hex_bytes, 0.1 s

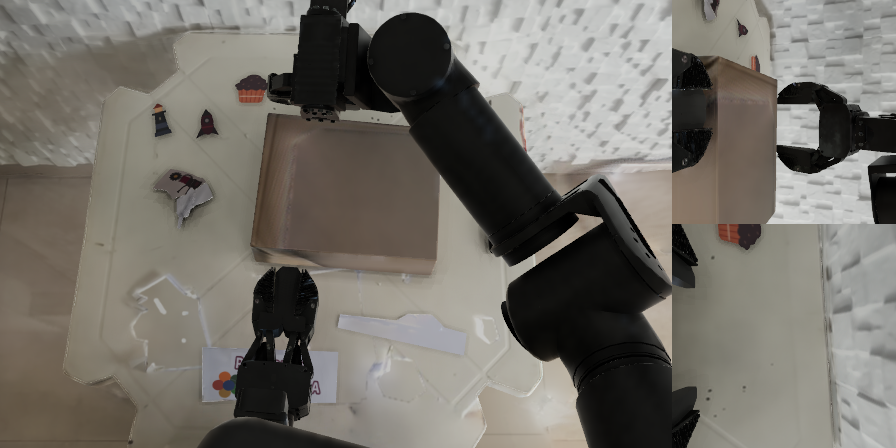R -15 783 434, 2 93 36, 100 1 -8, 77. L -67 763 180, 8 19 98, 100 0 -8, 0. Camera 843, -1 95 31, 100 1 0

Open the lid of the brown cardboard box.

7F97FE80B8008008001168027FA803800800800FFF
